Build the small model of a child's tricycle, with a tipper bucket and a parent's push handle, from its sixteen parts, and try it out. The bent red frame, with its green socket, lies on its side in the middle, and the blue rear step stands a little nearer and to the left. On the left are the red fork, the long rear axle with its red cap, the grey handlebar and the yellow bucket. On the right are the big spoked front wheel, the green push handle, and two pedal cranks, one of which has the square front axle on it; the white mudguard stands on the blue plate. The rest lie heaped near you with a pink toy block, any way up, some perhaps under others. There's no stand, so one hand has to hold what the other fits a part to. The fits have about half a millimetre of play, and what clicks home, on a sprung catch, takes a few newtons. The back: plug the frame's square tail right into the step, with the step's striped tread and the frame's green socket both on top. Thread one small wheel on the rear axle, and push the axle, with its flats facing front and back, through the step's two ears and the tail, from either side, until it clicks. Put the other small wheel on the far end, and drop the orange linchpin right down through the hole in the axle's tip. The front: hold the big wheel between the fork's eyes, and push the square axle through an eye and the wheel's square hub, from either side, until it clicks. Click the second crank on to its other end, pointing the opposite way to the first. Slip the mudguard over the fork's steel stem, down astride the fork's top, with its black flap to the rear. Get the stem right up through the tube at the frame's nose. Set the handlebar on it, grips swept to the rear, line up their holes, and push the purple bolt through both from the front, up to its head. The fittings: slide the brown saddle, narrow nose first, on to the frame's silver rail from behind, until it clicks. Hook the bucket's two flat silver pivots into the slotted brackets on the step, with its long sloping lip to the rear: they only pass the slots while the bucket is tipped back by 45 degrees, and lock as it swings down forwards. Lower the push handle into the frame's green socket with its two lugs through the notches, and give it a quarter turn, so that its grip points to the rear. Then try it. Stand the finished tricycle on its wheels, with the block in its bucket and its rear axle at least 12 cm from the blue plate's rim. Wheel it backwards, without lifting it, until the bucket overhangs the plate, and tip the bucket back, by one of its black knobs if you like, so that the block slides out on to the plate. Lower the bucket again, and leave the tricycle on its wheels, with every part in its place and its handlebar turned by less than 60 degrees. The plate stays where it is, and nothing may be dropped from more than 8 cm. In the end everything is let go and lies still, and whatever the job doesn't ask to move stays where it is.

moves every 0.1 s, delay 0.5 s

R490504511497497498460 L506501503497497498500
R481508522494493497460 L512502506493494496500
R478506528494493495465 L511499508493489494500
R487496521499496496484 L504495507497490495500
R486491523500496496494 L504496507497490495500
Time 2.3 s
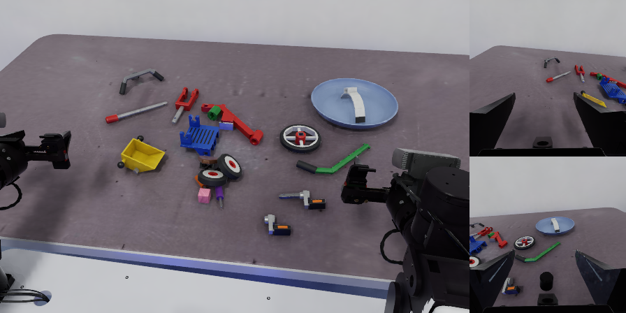C541 R555605368499518598599513498088 L413609393516524596599492485088

R481497527497494496500 L509498507494490494500
R477501530496492496500 L512498508493489494500
R485497522499495497500 L506497507496491495500
R485497523498495497500 L506498506496492495500
R480501527495493496500 L510500507494491494500
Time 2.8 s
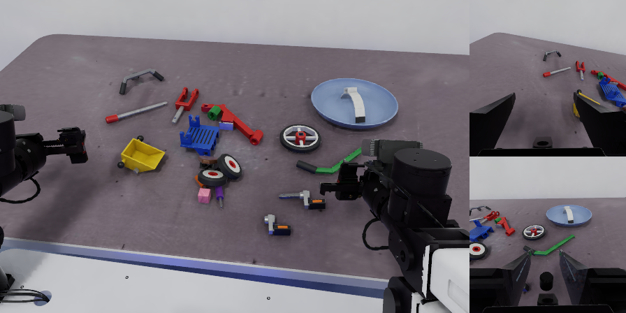C541 R546612377489532594599509509039 L419611395510535593599485495088

R476504530494492495500 L513501507492490494500
R483502521496494497500 L507501505494492496500
R483504520496494497500 L506502504494492496500
R479507525494492496500 L509503505492491496500
R474508529492491495500 L512503506491490495500
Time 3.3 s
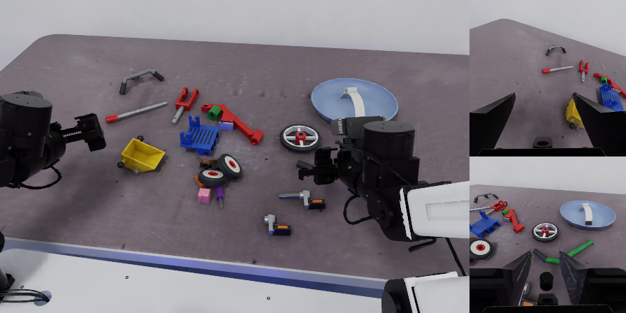C541 R535615389479543588598504521039 L426611398501546589597477511088

R482505519495494497500 L507503504494492497500
R483506518494494497500 L506503504494492497500
R478509524492492496500 L509503505493491496500
R474509529492490496500 L512503506492490495500
R482508517494493497500 L506503503494493498500
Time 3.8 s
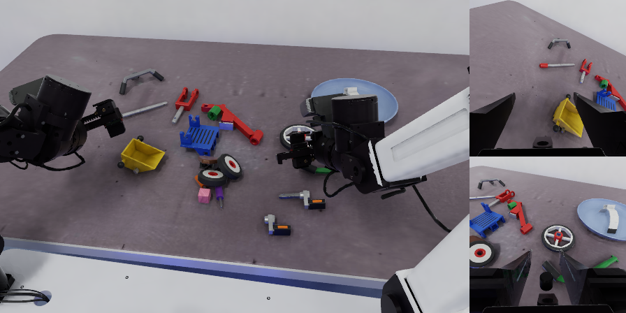C541 R527618400473552581595501531039 L431612400496556583593472524088

R482507517494493497500 L507503503493492497500
R478508524493492496500 L511504504491491496500
R475511526491491496500 L514505505490491495500
R474512525491490496500 L515507505488489495500
R474513525490490495500 L516507505487488494500
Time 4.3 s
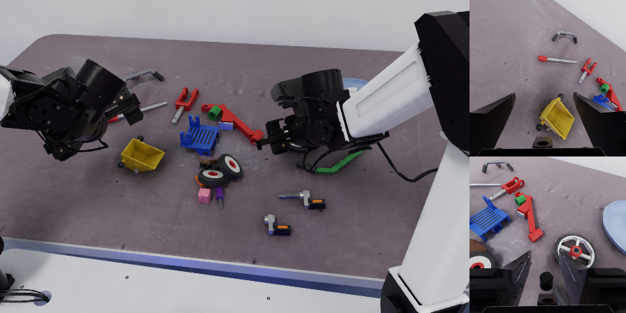C541 R517623410468563570591500542039 L437613403490566575587469539088

R481510518493493496500 L511506502490491496500
R491507506496496498500 L512506503489490495500
R497504501 L516507506486487494500
R498501502 L520508507484486493500
R498501503 L519508505484486493500
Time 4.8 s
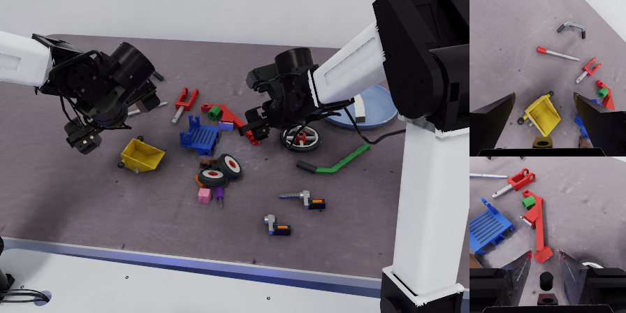C541 R507627423464574557584500554039 L445614407486577562576468556088

R498501503 L518508505484485493500
R499501502 L519508505483485493500
L518509504483485494500
L518509503483486494500
L509507499488491497500
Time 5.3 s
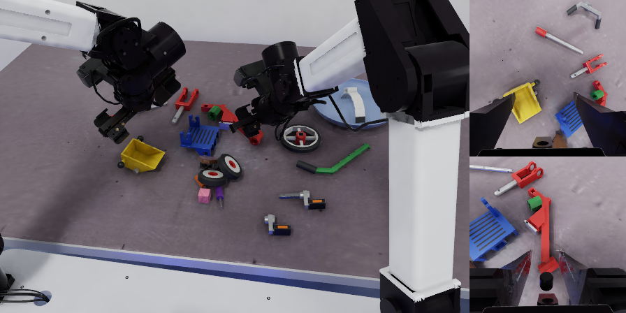C541 R505628423463575554583500556039 L456615411488590543559472576088

L507507499489492498500
L509506501489492498500
L510508502489491497500
L503507498491494500500
L502506498492495500500
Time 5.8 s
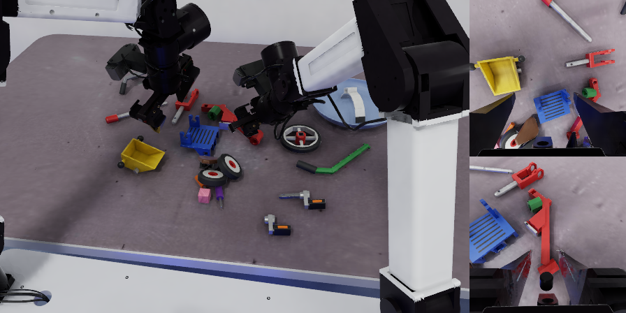C541 R505628423463575554583501556039 L465617415493597523541482589088

L503506499493496500500
L503507500493495500500
L502506499493495500500
L502506499493496500500
L502506499493496500500
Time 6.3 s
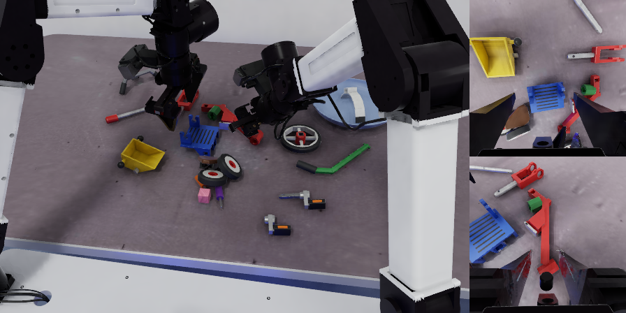C541 R505628423463575554583501556039 L471617417498599511530490595088

L501507498494497501500
L498507496495498502500
L496506496496499502500
L495506496497499503500
L495505497497499503500
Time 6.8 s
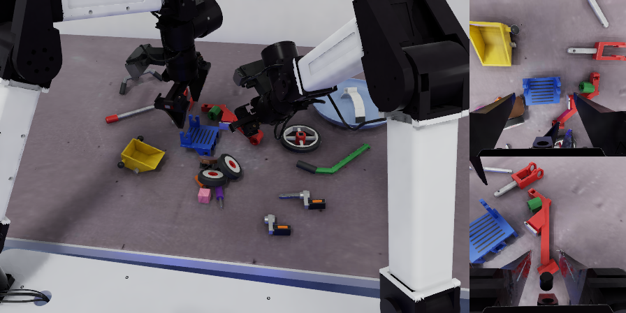C541 R505628423463575554583501556039 L475617419502600505525495597088

L495505497497500503500
L496504498
L498502499
hold
hold
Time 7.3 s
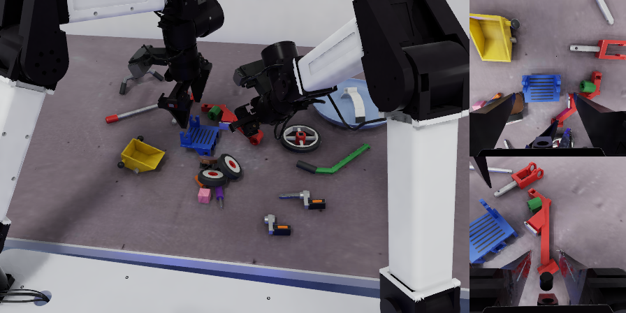C541 R505628423463575554583501556039 L475618418502600502523498597088

hold
R497505504 L499508500
R495508507 L498514500
R494509507 L499515501500499501500
R495505506 L500510502
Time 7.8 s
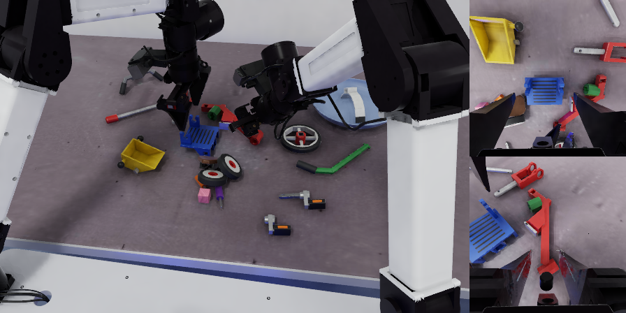C541 R505628423463575554583501556039 L474619418501600500523500597088

R496504506 L500509502
R496504506 L500509501
R496505505 L500508501
R497504505 L500508501
R497504505 L501509501
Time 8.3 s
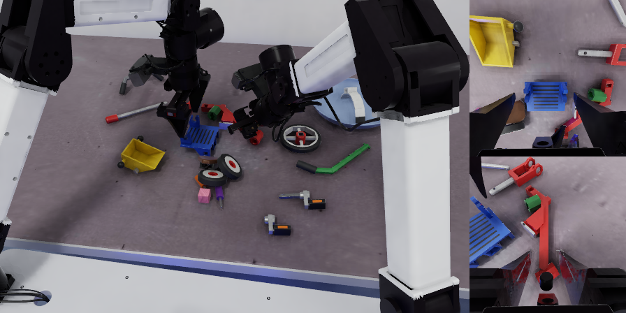C541 R504632426463576553583501556039 L473624417499600499522501597088

R497503505 L501508502
R498502503 L500505501
R499500502 L500502501
hold
hold
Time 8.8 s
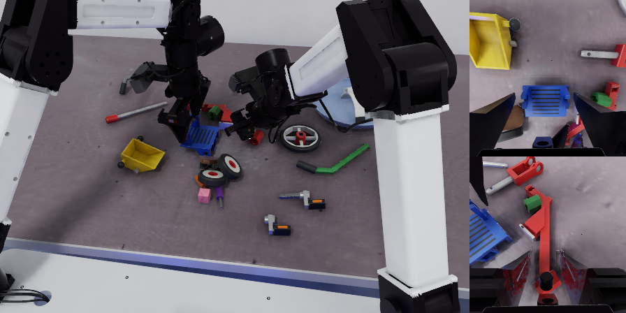C541 R502634428462576553582501557039 L473627417499600499522501597088

hold
hold
hold
R500500500499500500461 L500500500500500500464
R500500500499500500461 L500499500500500500464
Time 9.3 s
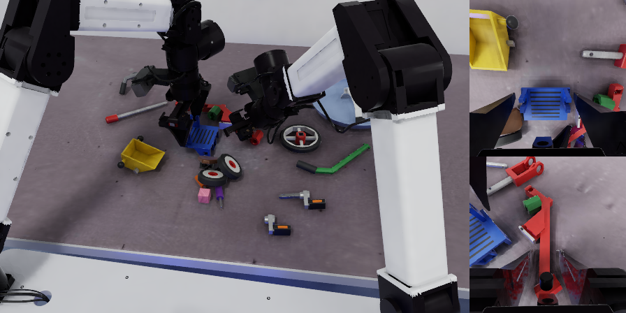C541 R502635428462575554582501557039 L473629417499600499522501597088

R501501499499500500477 L500500500500500500478
R501501499499500500488 L500500500500500500488
R500501499499500500488 L500500500500500500488
R500501499499500499488 L500500500500500500488
hold
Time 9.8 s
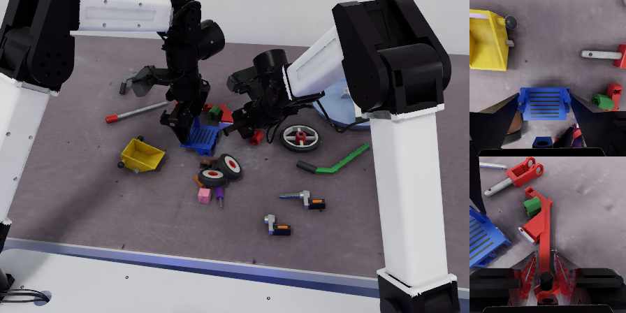C541 R501634429463575554582500557013 L473629418499600500522501597066

R501501499
hold
hold
hold
hold
hold
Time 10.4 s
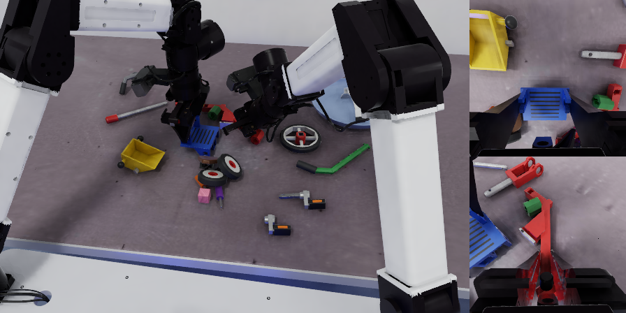C541 R501634429463576554582500557013 L473629418499600500522501597066

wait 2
R501485496499501501490 L499486500
R502470494497501502490 L499472501500501500490
R504468485491503505490 L495480508500509500490
R503472478487505509490 L490497513499516501490
R504482474483506511490 L487509517499520501490
R504485476482507511490 L488511518499522501490
R502485479483507512490 L491508519500523500490
R500484480484506512490 L492508519500523500490
R499486482483506512490 L491509518500522500490
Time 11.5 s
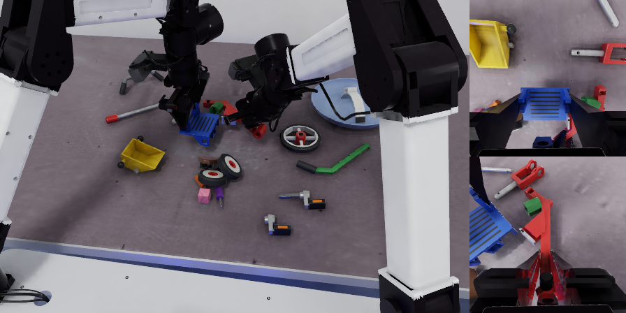C541 R503626422462581545584509553013 L472622421500600501529499596066

R498486484483506512490 L490509518500522500490
R497487486483507511490 L495505511500515500490
R497489486483507511490 L499501503500508500490
R496490487483506511490 L502499499500503500490
R496490489483506512490 L502500499
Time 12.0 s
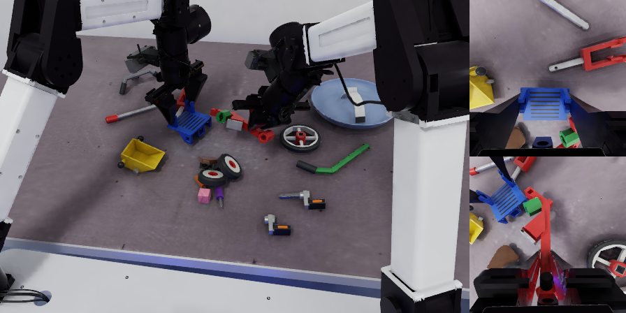C541 R506622410454586524586536537013 L467627430499600500558500581066

R495491490482506512490
R494491491482507512490
R493492493482507511490
R492492495483506511490
R492492496483506512490
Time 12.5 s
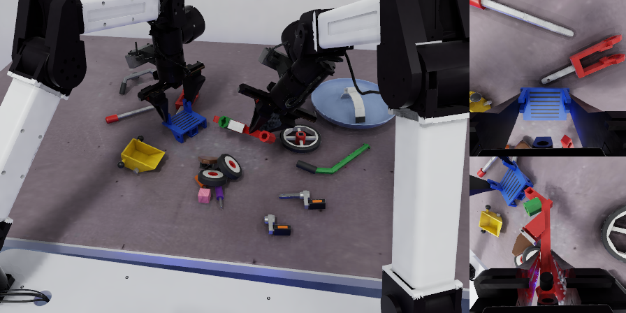C541 R505619403444582505582555514013 L465629433499600500567500574066

R492493497482507512490
R491493500482507512490
R490494501482507511490
R489495504482507511490
R488496506482506511490
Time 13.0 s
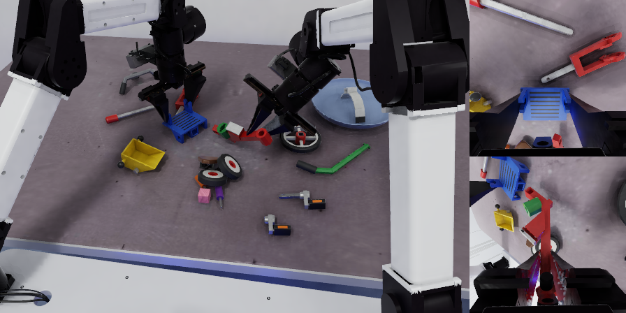C541 R504618400432572488573566486013 L465629433499600500568500573066

R491495505489504509490
R493495504494503506490
R494496506496502503490
R492496507497502504490
R492497506497502504490
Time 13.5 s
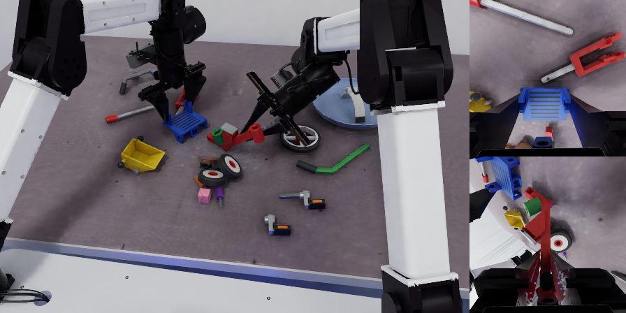C541 R499618401420555476559568457013 L465629433499600500568500573066

R492497506497502503490
R492497506497501503490
R495497504498501502490
R498498501
R499498501
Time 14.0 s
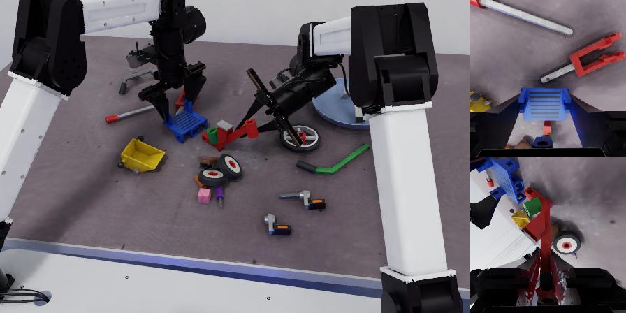C541 R497617403417551476555567451013 L465629433499600500568500573066

R499498501
R499498501
R498498501
R499498501
R499498501
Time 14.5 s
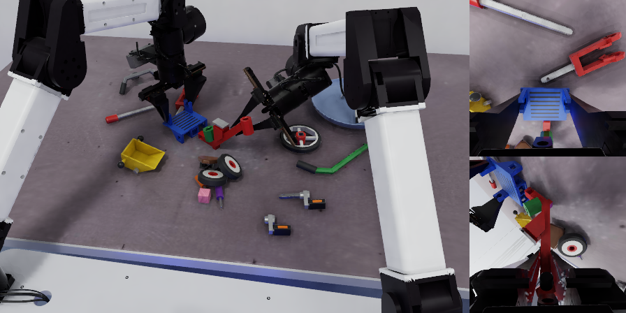C541 R496617404416549475554567449013 L465629433499600500568500573066

R499498501
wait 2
R498499501
R497499501501499501490
R497499502
R497500501
R497501501
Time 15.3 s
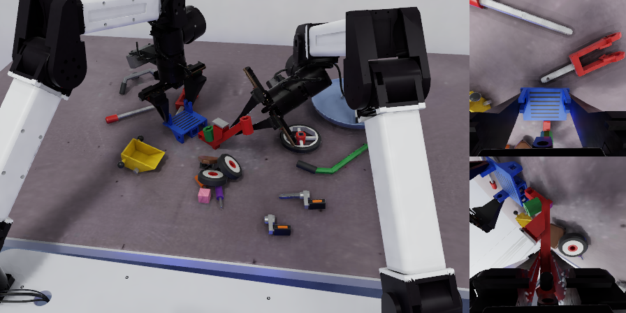C541 R496617405416548475554567448013 L465629433499600500568500573066

R497500501500499500490
R496500502
R496500503
R494501504
R493501505
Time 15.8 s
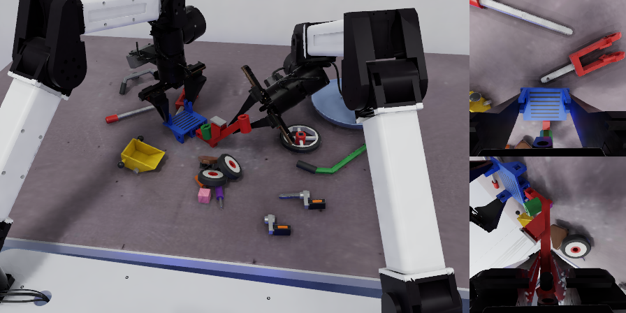C541 R494617405416548475553568449013 L465629433499600500568500573066

R495500504
R496499504
R495499505
R495499504
R495499504
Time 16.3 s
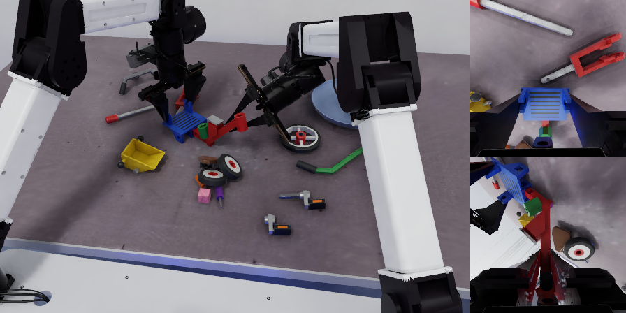C541 R492617407416548474554567449014 L465629433499600501568500573066

R495498505
R496499503
R498499501
hold
hold
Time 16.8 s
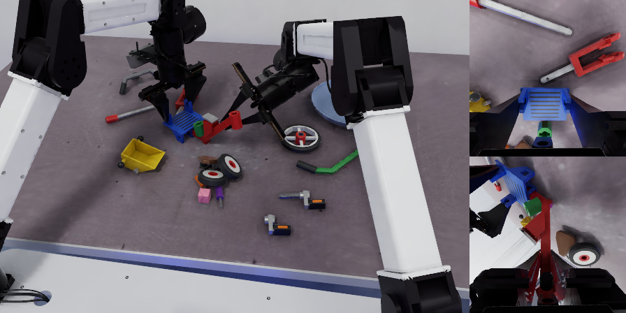C541 R490617409416549475554567450014 L466629433500600501568500573066

hold
hold
R500499500 L500500500
R500500499 L499501501
hold
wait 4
